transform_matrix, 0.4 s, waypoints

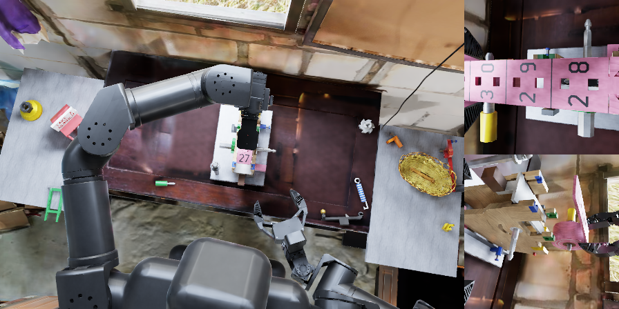R 294 -99 163, 86 45 -23, 47 -89 -1, 94. L 520 1 256, 26 1 -97, -4 100 0, 40. Camera 148 -8 1376, 19 3 -98, 16 -99 0
right matrix: 0.207 0.465 0.860 0.294 0.102 -0.885 0.454 -0.099 0.973 -0.007 -0.231 0.163; gripper: 0.094
left matrix: -0.965 -0.039 0.260 0.520 -0.037 0.999 0.012 0.001 -0.260 0.002 -0.966 0.256; gripper: 0.040

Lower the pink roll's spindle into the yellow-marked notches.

right matrix: 0.207 0.465 0.861 0.295 0.102 -0.885 0.454 -0.099 0.973 -0.007 -0.231 0.163
left matrix: -0.965 -0.041 0.260 0.520 -0.040 0.999 0.010 0.001 -0.260 -0.001 -0.966 0.245; gripper: 0.000
